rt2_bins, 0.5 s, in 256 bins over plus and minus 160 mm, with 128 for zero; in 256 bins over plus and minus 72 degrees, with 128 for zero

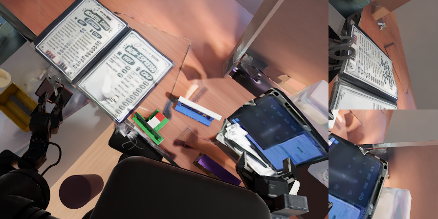R 253 -222 214, 94 17 -28, 17 -98 0, 107. L 228 447 84, 91 29 -30, 17 -92 -37, 33. Camera 154 28 853, 19 6 -98, 31 -95 0

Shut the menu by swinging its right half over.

0 128 128 128 128 128 128 0 121 80 101 182 127 101 179
